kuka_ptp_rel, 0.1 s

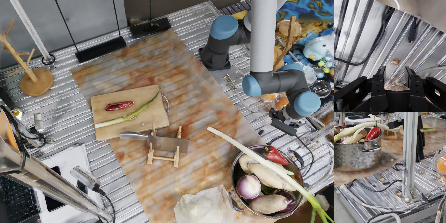R joints -180 -76 123 -126 -80 42, 424 177 69, -19 17 -97, -68 -74 0, 34. Camera 787 -430 1036, -45 11 -89, 17 98 4

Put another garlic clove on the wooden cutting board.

PTP_REL {A1 0.18, A2 0.89, A3 0.44, A4 -1.36, A5 0.04, A6 0.18}
GRIP(33.8)
